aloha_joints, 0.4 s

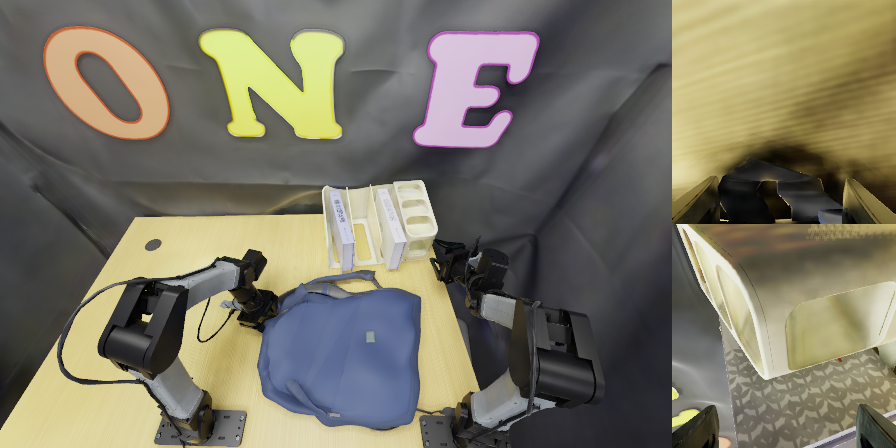R joints -13 94 39 35 -38 85, 435 -305 138, 86 43 -27, -30 0 -95, 66. L joints -13 100 57 -50 17 -86, 254 198 18, -12 -27 -95, 95 -30 -4, 60. Camera -79 -8 816, 67 1 -74, 2 -100 0
[-0.234, 1.747, 1.001, -0.881, 0.301, -1.500, 0.61, -0.228, 1.646, 0.680, 0.609, -0.665, 1.480, 0.67]

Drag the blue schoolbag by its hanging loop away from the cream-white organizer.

[-0.160, 1.839, 1.150, -0.976, 0.262, -1.268, 0.20, -0.228, 1.646, 0.680, 0.609, -0.665, 1.480, 0.67]
